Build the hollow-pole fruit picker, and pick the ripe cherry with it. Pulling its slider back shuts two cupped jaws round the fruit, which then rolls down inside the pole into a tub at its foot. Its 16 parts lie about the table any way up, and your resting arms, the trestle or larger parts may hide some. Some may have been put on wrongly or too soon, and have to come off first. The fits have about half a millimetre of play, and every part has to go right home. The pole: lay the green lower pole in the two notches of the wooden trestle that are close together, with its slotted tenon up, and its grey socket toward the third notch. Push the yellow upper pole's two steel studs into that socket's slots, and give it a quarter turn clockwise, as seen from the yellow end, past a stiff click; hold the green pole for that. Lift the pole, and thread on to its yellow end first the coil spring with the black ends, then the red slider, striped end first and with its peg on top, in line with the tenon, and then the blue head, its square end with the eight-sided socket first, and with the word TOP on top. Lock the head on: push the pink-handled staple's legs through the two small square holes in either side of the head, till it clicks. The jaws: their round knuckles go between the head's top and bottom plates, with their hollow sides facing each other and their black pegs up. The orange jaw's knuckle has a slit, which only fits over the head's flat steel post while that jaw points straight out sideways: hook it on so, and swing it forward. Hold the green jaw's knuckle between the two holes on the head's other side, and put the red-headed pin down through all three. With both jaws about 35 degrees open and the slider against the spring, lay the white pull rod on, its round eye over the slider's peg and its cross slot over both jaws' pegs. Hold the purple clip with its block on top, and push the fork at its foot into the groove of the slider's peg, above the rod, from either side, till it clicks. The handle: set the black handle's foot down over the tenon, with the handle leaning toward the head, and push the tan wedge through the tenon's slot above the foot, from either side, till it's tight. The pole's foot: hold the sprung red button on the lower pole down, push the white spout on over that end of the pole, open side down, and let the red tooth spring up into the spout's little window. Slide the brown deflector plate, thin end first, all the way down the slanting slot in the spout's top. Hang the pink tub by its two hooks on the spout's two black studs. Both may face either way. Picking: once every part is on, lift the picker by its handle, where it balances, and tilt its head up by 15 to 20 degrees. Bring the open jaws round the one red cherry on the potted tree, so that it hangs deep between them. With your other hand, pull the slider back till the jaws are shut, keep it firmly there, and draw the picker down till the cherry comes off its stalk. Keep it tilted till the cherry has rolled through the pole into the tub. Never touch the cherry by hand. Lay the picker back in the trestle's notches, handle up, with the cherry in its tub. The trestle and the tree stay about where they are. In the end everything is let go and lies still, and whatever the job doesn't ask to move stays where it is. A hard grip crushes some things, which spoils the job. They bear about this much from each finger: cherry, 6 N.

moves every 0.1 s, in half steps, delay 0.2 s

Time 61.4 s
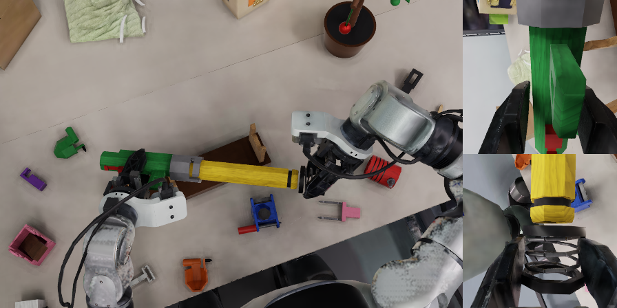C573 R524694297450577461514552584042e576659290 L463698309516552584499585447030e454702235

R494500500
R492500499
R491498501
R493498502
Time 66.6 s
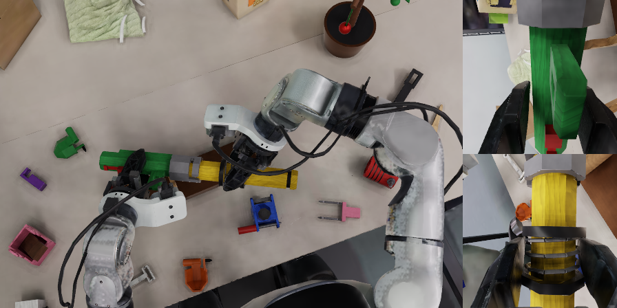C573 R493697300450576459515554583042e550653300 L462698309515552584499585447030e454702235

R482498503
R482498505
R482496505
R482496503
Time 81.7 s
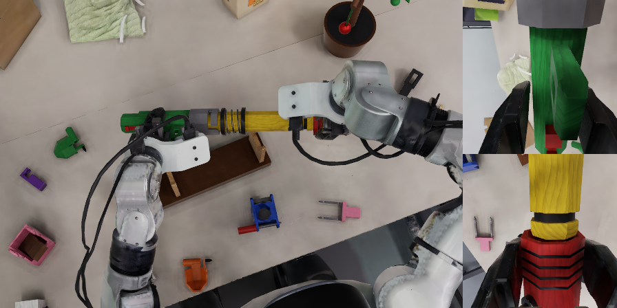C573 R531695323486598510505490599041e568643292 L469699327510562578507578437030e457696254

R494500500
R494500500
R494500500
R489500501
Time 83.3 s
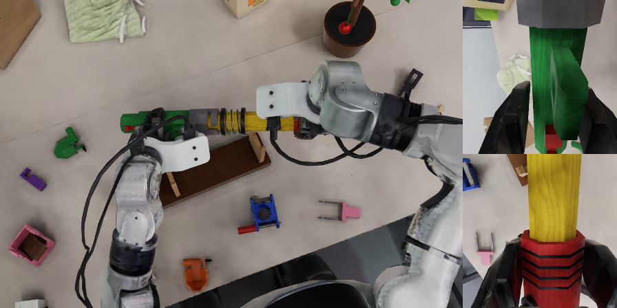C573 R523696323486598511505490599041e562644295 L469699327510562578507578437030e457696254

R485502499
R485502499
R485500499
R485502499
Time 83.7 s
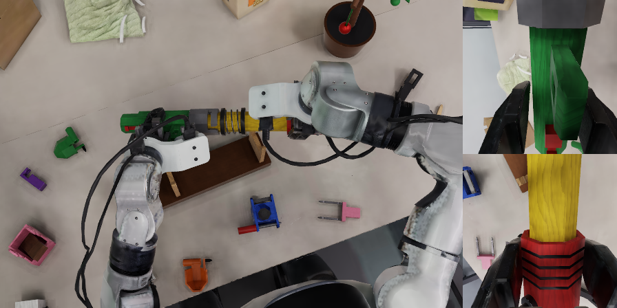C573 R521697323486598511505490599041e559644296 L469699327510562578507578437030e457696254

R485502499
R485500499
R485502499
R487502500
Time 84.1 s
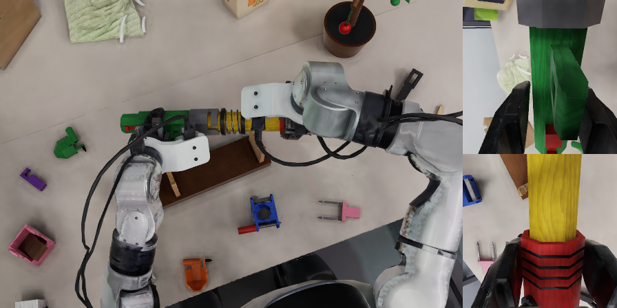C573 R518697323486598511505490599041e557644297 L469699327510562578507578437030e457696254

R485500499
R485500499
R485502499
R490500499
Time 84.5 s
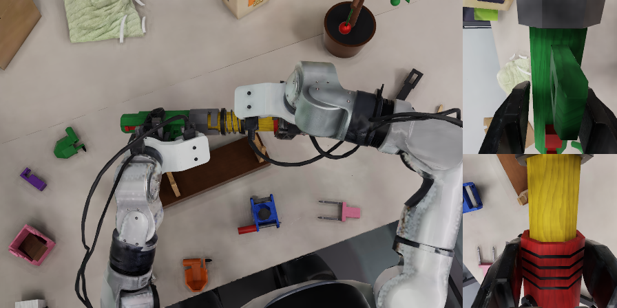C573 R516697324486598511505490599041e555645297 L469699327510562578507577437030e457696254

hold
hold
hold
R500500500500500500535
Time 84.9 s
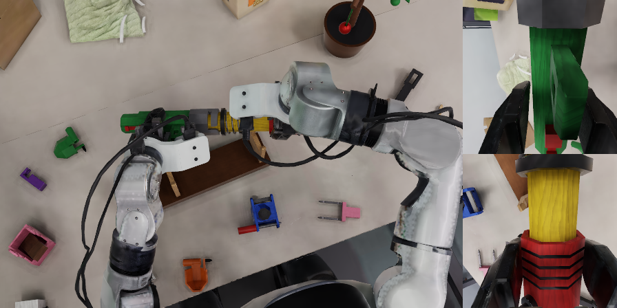C573 R514697324486598511505490599041e554645297 L469699327510562578507578437030e457696254

R500498500500500500535
R500498500500500500523
R500498500500500500505
hold
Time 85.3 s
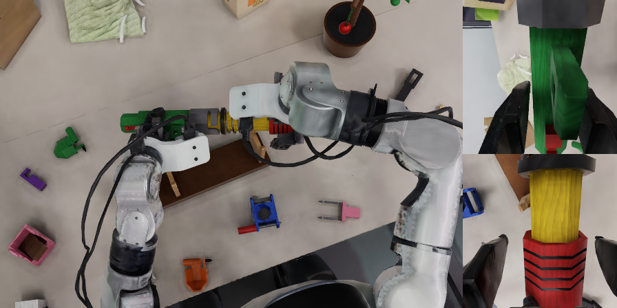C573 R514697323486598510505490599075e554645297 L469699327510562578507578437030e457696254

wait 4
R523498501
R542496499
R547496496
R527500494
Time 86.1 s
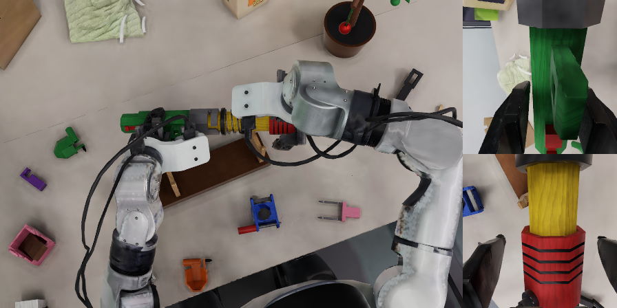C573 R518696324485598510507490599075e556644297 L469699327510562578507578437030e457696254

R522500497
R523500499
R525498502
R519500500
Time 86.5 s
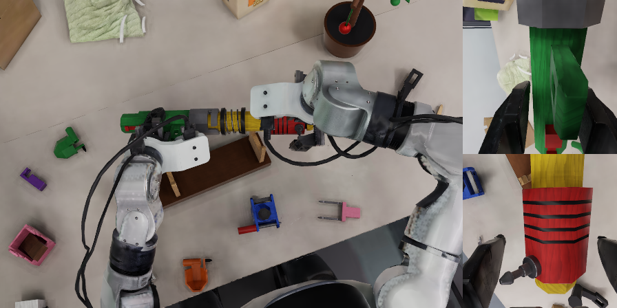C573 R523696323485598510506491599075e561644295 L469699327510562578507578437030e457696254

R516500501
R518498502
R518498502
R518500502
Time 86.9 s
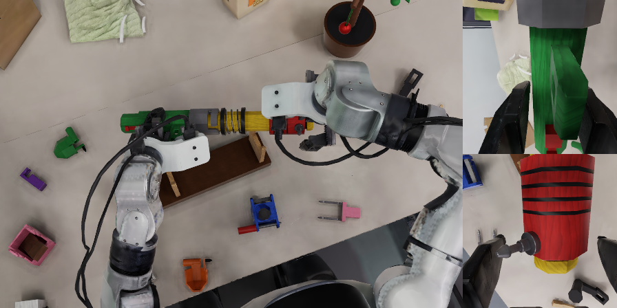C573 R526696323485598509506491599075e564643294 L469699327510562578507578437030e457696254

R510500501
R504502501
hold
hold
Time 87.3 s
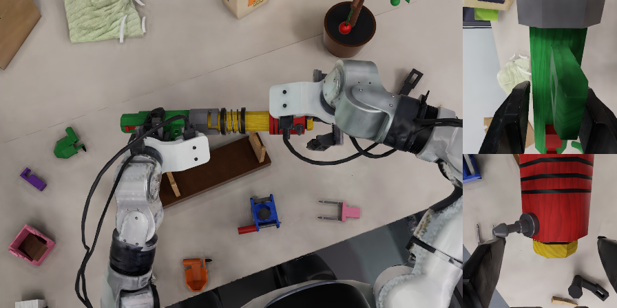C573 R528695323485598510506491599075e566643293 L469699327510562578507578437030e457696254

R501502503503498499460
R502502501503498499460
R502500501500500500473
R502500501500500500492
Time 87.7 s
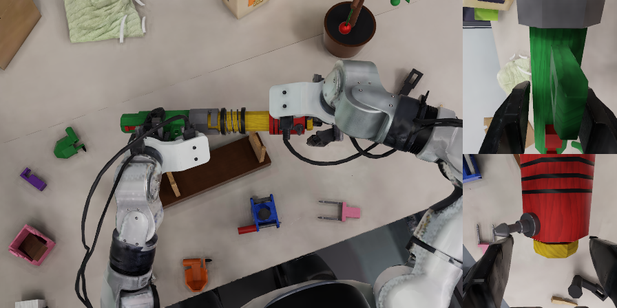C573 R528696322485598510505491599042e566643293 L469699327510562578507578437030e457696254

hold
hold
hold
hold
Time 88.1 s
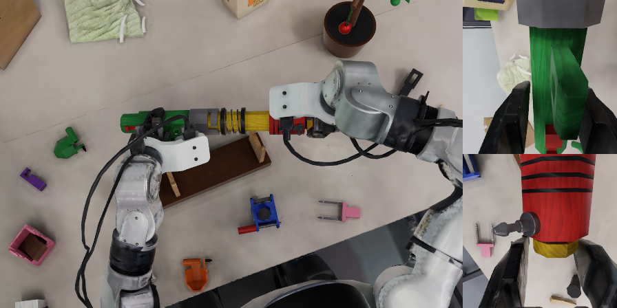C573 R529696323485598510505490599035e565643293 L469699327510562578507578437030e457696254

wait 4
R489502501
R479502501
R472504501
R473504500
R471504499
R472502497
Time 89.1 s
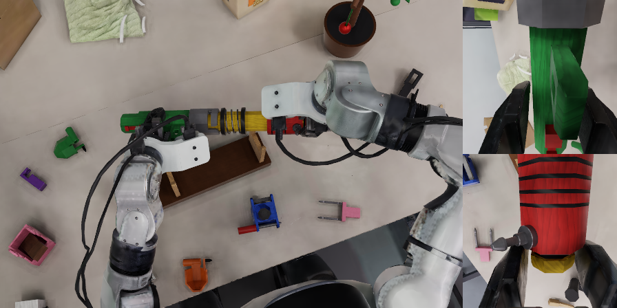C573 R525696324486598511504489599035e563643294 L469699327510562578507578437030e457696254

R482502498
R484502497
R482502498
R480502496
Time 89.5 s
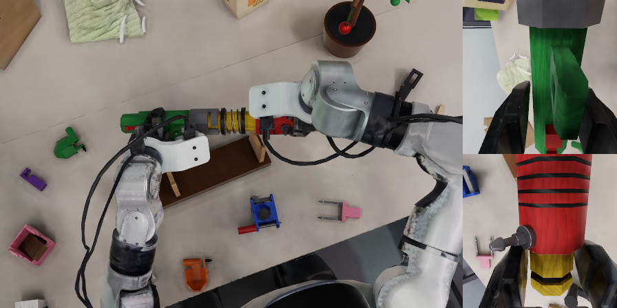C573 R521696324486598511505489599035e559644296 L469699327510562578507578437030e457696254

R482502498
R482502496
R482502498
R486502498
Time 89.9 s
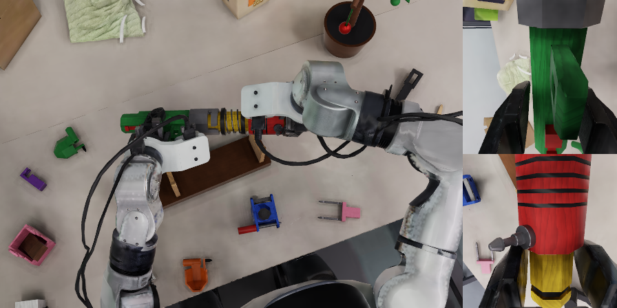C573 R518697324486598511504489599035e557644297 L469699327510562578507578437030e457696254

R490500497
R495500496
R497500497
R497500495
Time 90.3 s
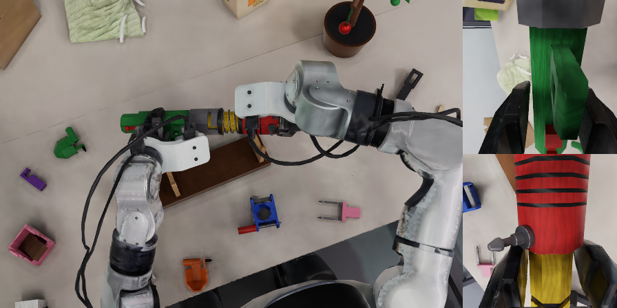C573 R516697324486598511505490599035e555645297 L469699327510562578507578437030e457696254

R497500495
R497500495
R497500497
R497500497
hold
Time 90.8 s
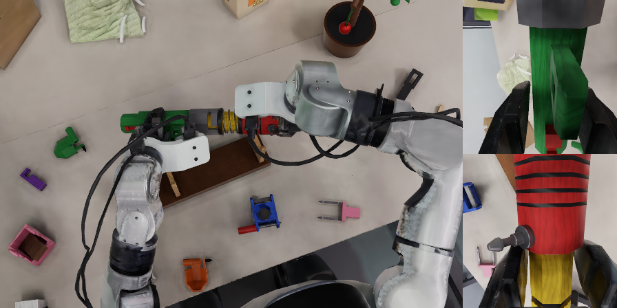C573 R516697324486598511505490599035e555645297 L469699327510562578507578437030e457696254

hold
R508472494500496500526
R520444490501494498526
R532428487501492498514
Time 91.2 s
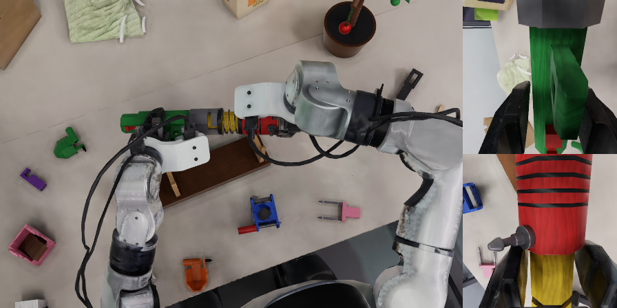C573 R516696323485598510504490599046e556643296 L469699327510562578507578437030e457696254

R527458494
R516474490502482494500
R507478483502468492500
R502474480504458493500 L499500491491498501490
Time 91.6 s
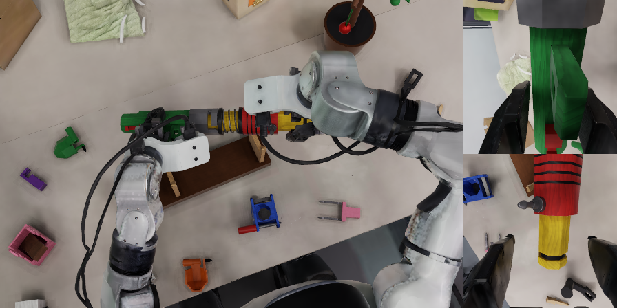C573 R519686321484598509498491600060e559637293 L469699327510562578507578437030e457696254

R500480479502456492500 L495502484481494500490
R499486479502454492500 L492502479475490498490
R496486480502454492500 L488506477473488500490
R496490480504454493500 L487506475473488500490e477468512
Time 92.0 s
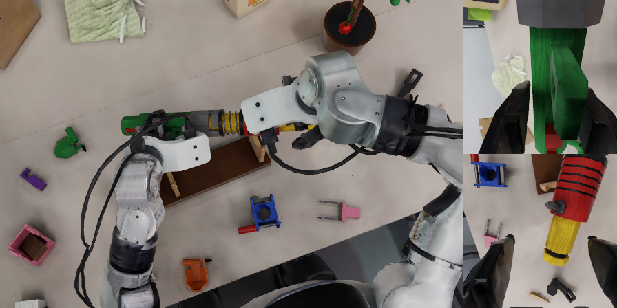C573 R518681316485599506471490595060e561635291 L469699325509568573509572431030e456694256

R494492479504456493500 L485506474472488501490e474462510
R494498479504456495500 L490510472469488498490
R492500480504454495500 L498514474470490496490
R492508480504454495500e500492494 L488512473470486496490
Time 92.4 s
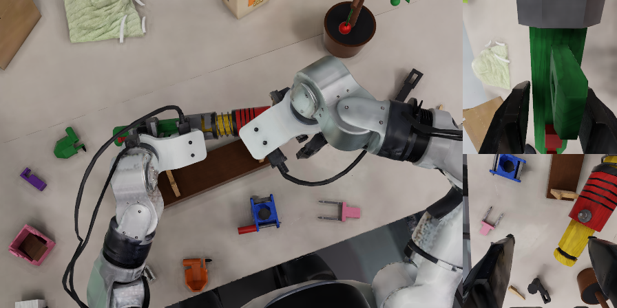C573 R517680311487599503445490583060e561634290 L467699321504579562512561422030e453688258

R492516479502454494500e499492496 L486512472470486496490
R493530477500456494500 L490514472468486496490
R493542475498456493500 L493520470468488494490
R493554477500454494500 L489518469468486494490
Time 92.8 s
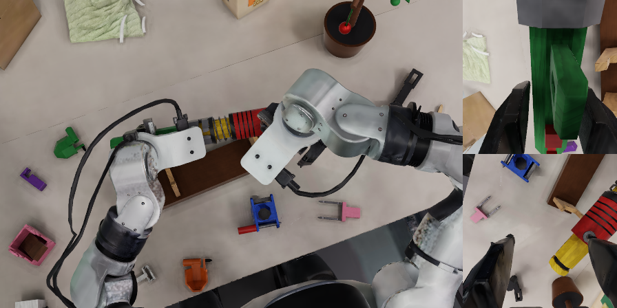C573 R515681307489599502423491563060e561634290 L466699318500587549518548414030e450680260

R492562479504454495500 L488518471468486494490
R492572479504454495500 L488514471468486494490
R492576479504454495500 L486516470468486494490
R494578481504454495500 L486514470470486495490
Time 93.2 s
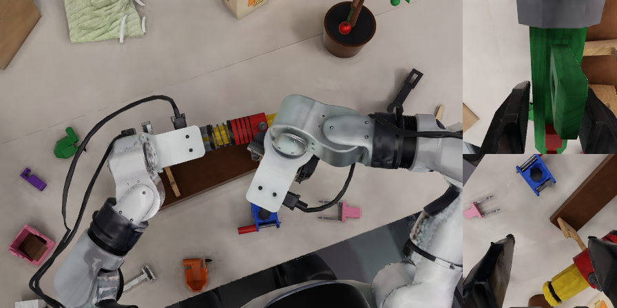C573 R513692302492600498408493539060e560637292 L465701313500594533523532408030e447672261

R494578481504456495500 L486514472470484495490
R494574481504458495500 L485512474472484495490
R494564485504464495500 L487510477476486496490
R497552491503470497500 L487508481480488496490
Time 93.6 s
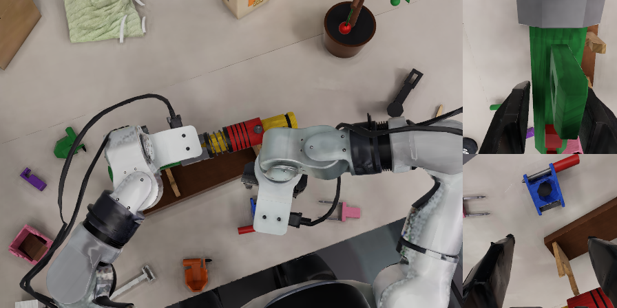C573 R511705297495600497401496512060e556641296 L464703309500599517529516406030e447667262

R501532496503484499500 L489504488489490496490
R503526499503488499500 L489502490490490497490
R501526498503488499500 L490500492492492499490
R501528496501486496500 L489498494492492499490e500476500
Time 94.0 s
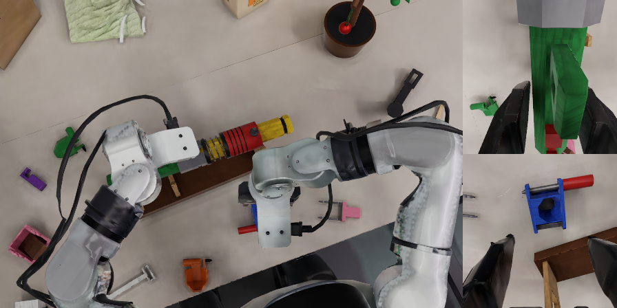C573 R510711295497600498400496498060e552645298 L463704306501600508532507406030e448663262

R501524498501488496500 L489498494492492498490e500474500
R503522499501492498500 L492500493492492498490
R503520499501492498500 L492504493492492498490
R503520499501492498500 L491500495494492498490
